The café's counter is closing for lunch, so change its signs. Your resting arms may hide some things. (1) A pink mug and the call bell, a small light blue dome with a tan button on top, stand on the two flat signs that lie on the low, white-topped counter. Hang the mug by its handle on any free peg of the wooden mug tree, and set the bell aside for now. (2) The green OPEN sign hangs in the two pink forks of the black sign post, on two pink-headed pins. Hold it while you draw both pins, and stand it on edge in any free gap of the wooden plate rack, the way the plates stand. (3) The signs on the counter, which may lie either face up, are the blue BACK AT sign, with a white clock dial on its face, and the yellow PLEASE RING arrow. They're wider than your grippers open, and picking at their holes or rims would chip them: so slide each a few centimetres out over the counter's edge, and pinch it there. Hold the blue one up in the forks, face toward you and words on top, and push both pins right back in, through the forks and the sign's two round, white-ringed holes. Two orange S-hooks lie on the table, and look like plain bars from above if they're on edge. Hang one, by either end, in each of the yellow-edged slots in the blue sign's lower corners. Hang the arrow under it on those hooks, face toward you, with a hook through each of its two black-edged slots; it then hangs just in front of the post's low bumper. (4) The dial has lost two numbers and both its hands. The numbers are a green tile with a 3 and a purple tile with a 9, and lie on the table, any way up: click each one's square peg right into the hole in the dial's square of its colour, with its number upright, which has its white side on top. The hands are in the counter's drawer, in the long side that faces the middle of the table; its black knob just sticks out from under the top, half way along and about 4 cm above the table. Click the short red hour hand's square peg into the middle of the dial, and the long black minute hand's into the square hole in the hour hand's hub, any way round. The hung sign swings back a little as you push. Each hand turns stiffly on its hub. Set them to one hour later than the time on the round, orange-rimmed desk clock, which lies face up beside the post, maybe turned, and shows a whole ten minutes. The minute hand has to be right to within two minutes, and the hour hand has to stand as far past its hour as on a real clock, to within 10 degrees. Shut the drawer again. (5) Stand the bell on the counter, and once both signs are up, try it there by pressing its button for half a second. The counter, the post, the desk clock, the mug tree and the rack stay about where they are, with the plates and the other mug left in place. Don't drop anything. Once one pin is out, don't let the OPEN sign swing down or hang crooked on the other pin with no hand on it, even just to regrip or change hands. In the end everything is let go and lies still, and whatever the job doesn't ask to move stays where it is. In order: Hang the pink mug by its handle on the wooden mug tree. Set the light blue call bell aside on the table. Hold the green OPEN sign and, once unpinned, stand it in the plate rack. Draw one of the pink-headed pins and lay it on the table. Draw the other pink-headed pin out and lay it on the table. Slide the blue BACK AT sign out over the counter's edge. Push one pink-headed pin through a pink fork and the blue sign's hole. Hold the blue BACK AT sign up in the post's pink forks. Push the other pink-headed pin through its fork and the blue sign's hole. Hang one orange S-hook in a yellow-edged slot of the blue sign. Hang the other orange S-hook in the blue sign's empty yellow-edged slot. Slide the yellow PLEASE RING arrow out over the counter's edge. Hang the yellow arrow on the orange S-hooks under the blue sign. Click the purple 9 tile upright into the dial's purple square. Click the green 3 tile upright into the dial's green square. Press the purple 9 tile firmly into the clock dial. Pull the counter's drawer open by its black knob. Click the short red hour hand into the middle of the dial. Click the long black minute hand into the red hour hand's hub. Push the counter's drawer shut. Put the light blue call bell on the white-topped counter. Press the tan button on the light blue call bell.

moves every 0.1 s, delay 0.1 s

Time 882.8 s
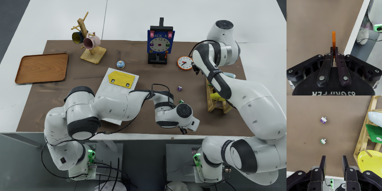C563 R580715392500600501600500510030e598648273 L558774332516598511529506404007e438662313

L455482567527480479493
L456480561526481478493
L464482538518487483493
L467483532516488484493
